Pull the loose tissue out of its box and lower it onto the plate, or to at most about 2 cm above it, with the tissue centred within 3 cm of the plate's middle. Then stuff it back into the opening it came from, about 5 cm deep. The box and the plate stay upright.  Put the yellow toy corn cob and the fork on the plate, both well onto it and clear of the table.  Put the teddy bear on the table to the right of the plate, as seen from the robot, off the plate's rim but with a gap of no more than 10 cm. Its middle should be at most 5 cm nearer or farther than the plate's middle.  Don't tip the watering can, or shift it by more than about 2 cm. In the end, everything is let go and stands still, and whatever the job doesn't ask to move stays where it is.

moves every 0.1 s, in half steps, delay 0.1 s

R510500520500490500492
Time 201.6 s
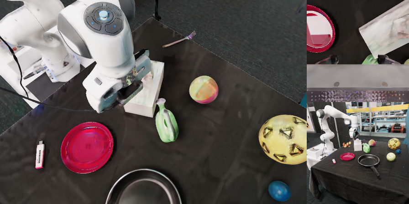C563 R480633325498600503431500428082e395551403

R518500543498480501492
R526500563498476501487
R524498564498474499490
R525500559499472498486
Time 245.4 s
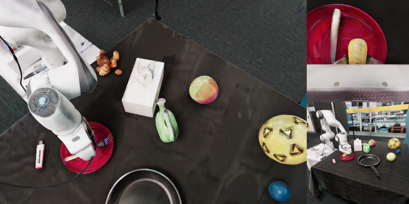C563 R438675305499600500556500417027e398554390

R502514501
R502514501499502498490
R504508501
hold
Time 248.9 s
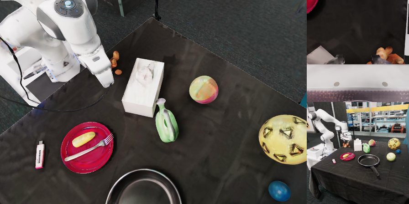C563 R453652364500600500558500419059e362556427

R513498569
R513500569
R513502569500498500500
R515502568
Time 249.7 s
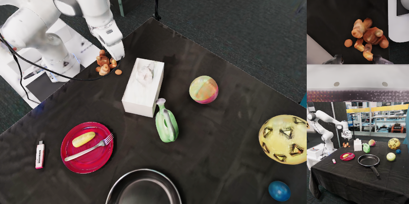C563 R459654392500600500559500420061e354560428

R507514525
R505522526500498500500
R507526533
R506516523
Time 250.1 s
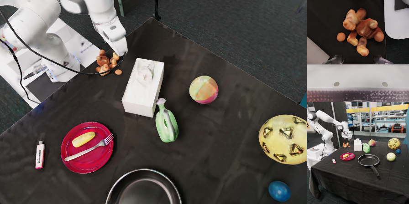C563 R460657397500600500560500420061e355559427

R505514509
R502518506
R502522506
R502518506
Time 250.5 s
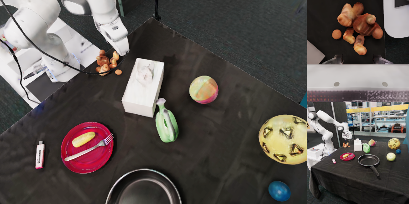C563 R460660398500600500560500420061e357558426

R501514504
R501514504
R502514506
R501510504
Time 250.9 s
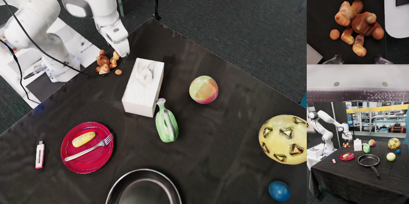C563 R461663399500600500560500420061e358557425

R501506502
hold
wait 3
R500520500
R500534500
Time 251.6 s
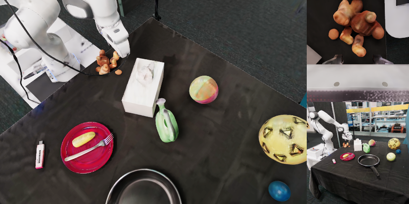C563 R461664399500600500560500420061e361556424

R500538500
R502522499
R501512502
R501514502
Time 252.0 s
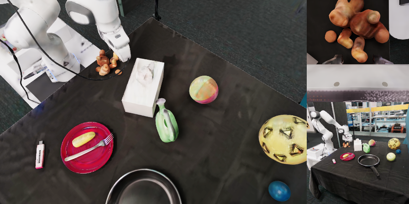C563 R461670399500600500560500420061e366554423

R500518500
R502516499
R500514500
R500514500
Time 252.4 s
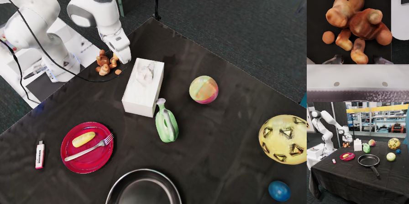C563 R461673399500600500560500420061e369554422

R500512500
R500506500500500500460
R500500500500500500460
R500498500500500500466
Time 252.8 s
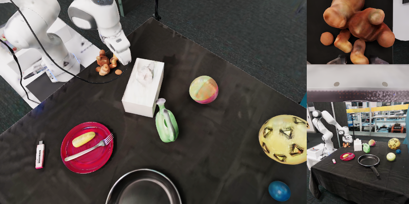C563 R461675399500600500560500420030e371553421

R500498500500500500483
R500498500500500500484
R500498500500500500485
R500498500500500500485
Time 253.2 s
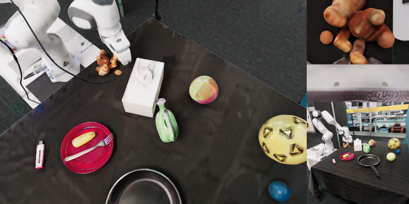C563 R461674399500600500560500420028e367554422

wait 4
R500476500
R499452498
R495432489
R490434478
R486444456
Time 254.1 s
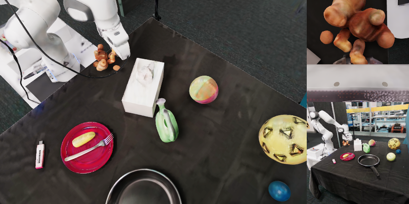C563 R460663398501600500560500420027e359557425

R482450443
R479464433
R478476436
R480482437
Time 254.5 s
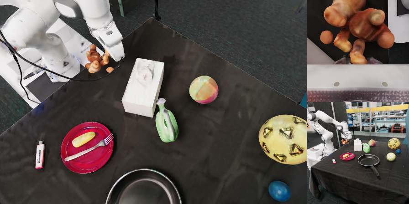C563 R456655385500600500560500420027e354560428

R479488433
R479490431
R477496432
R479498433
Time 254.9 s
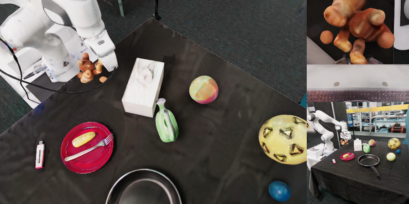C563 R452652372501600500560500420027e356559429

R481500431
R481502431
R480502429
R479502431
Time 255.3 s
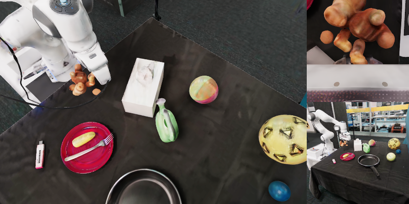C563 R447652356500600500560500420027e361557426

R479502431
R481502431
R480502429
R481502431
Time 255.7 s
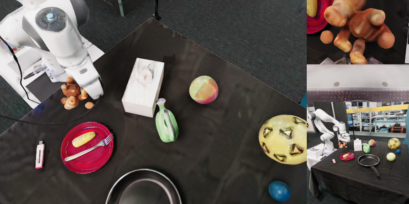C563 R442652342500600500560500420027e367554422

R479504431
R479502431
R478502429
R480502429
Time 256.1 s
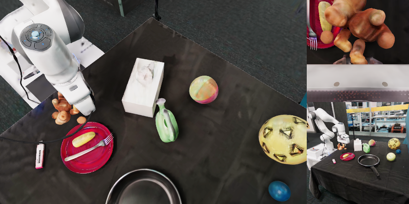C563 R437652328501600500560500420027e373552415

R480504429
R479504431
R479502431
R481502431
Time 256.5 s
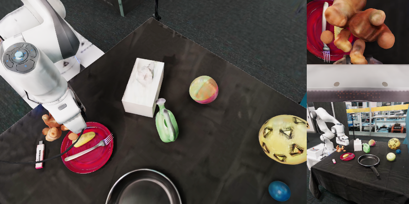C563 R434652316500600500560500420027e378551408

R481502431
R479504431
R478504429
R478504429
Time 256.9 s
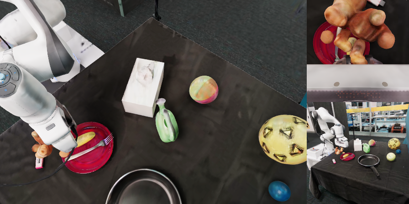C563 R429652302500600500560500420027e385551400

R481508431
R481510431
R479510431
R477516432
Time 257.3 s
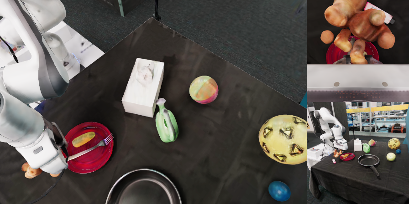C563 R424653286500600500560500420027e394554390

R478524436
R480528437
R483538440
R485542448
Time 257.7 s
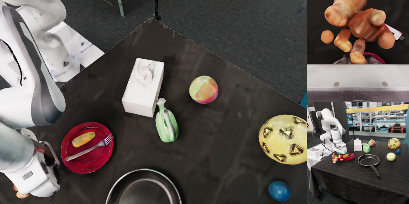C563 R420660274500600501560500420027e401557381

R489532470
R493530483
R497530488
R494540485
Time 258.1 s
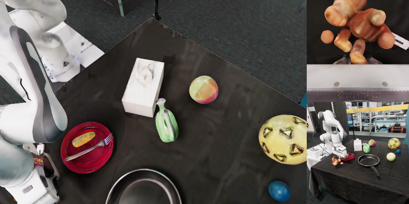C563 R420665271501600501560500420027e405560376

R494536487
R500522492
R497516497
R497518497
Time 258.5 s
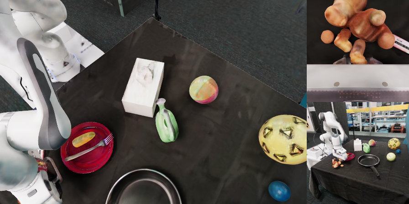C563 R419670270501600501560500420027e407563373

R497520497
R499518498
R497518497
R497516497
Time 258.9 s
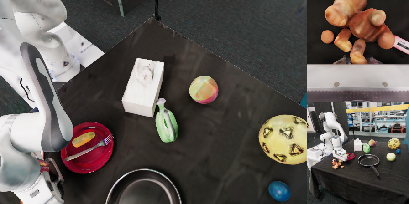C563 R419673270501600501560500420027e408563372

R497510497
R498504499
hold
hold
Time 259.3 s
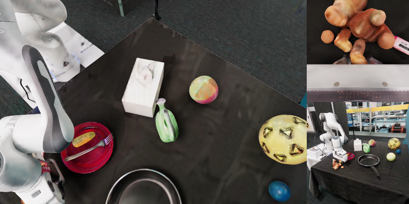C563 R419674269500600501560500420027e408564371

hold
hold
hold
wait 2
R498500501500500500521
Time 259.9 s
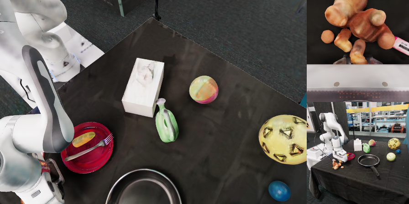C563 R419674269500600500560500420027e408564371

R498500501500500500521
R500500500500500500513
hold
hold
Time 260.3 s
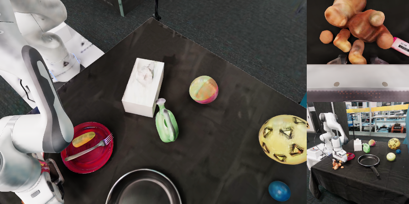C563 R419674270500600500560500420046e407563372

hold
R500476500
R500452500
R500420506500500500516
R497410511501500502516
R493404533501500502527
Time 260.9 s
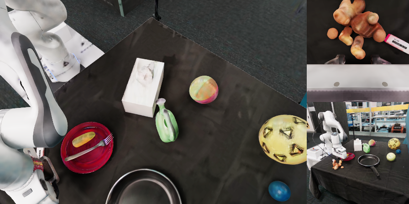C563 R419661270501600499560499420061e402559378

R487402551502500501520
R486422556502500499510
R488444545
R495484520
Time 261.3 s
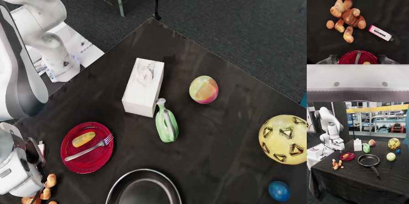C563 R416643280501600500561499420080e393554389

R500500506
hold
hold
hold
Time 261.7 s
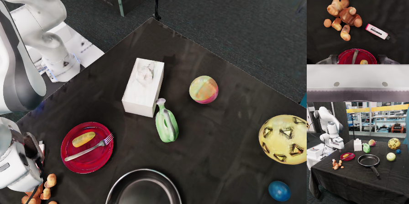C563 R416643280500600500561500420080e391553391

hold
hold
hold
hold
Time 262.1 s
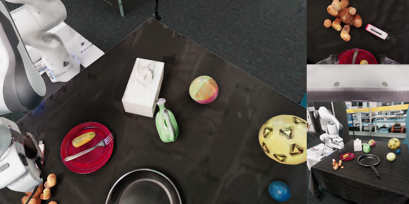C563 R416643280500600500560500420080e391553391

hold
hold
hold
hold
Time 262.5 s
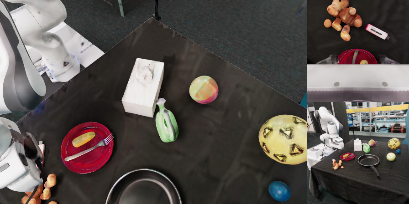C563 R416643280500600500560500420080e391553391

hold
hold
hold
hold
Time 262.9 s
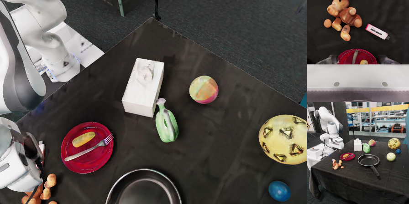C563 R416643280500600500560500420080e391553391

done
